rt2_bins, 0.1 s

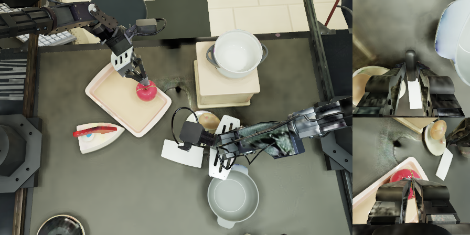R -165 -84 73, 45 52 -73, 80 14 59, 0. L 27 88 11, -6 -18 -98, 95 -32 0, 15. Camera 137 -13 774, -27 1 -96, 6 100 -1

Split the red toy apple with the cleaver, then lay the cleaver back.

0 128 128 128 128 128 128 255 126 125 140 130 137 131 255
